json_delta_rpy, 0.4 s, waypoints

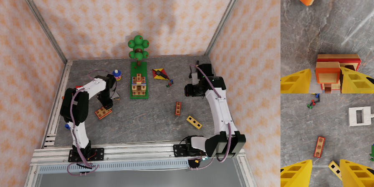R 269 -312 217, 40 0 -92, 0 -100 0, 42. L 304 211 33, -8 16 -98, -82 -58 -2, 41. Camera -175 4 956, 52 -3 -85, -5 -100 0

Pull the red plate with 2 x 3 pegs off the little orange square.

{"left": {"position": {"x": -0.3, "y": 0.2, "z": -0.3}, "grip": 0.00}}
